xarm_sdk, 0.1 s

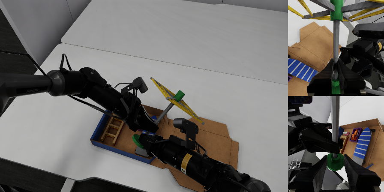R 241 -13 153, 41 80 -44, 31 -58 -76, 41. L 275 -17 170, -9 -83 -55, -76 -30 57, 10. Camera 5 -61 689, 57 15 -81, 25 -97 0
right.set_servo_cartesian([241.4, -13.3, 153.1, -120.2, -29.0, -11.7])
right.set_gripper_position(347)
left.set_servo_cartesian([274.6, -17.3, 169.8, 133.6, -37.6, -36.1])
left.set_gripper_position(83)

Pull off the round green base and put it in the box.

right.set_servo_cartesian([245.6, -7.2, 150.8, -119.9, -29.2, -11.9])
right.set_gripper_position(353)
left.set_servo_cartesian([274.6, -17.3, 169.8, 133.5, -37.6, -36.0])
left.set_gripper_position(0)
